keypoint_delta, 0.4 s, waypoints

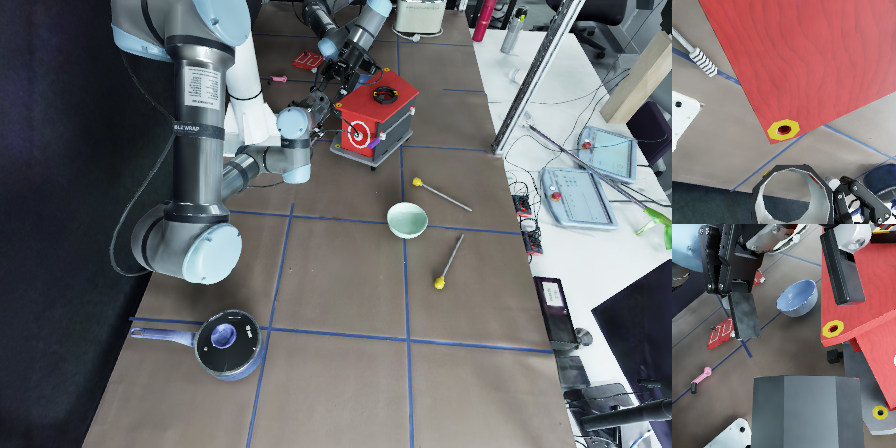R -72 781 965, 11 60 80, 72 50 -48, 66. L -18 725 1011, -51 68 -53, 58 -18 -80, 88. Camera 1024, 1 82 57, 100 -1 0

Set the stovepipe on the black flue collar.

R504497502528520480471479520 L499501500501499500501499500
